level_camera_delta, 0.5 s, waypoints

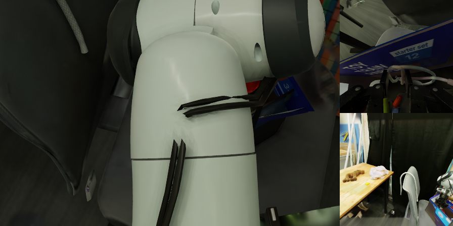R 47 1024 528, -47 70 -54, -24 49 84, 29. Camera 810, -1 91 41, 100 1 0

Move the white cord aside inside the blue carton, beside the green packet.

R501500500500500500513
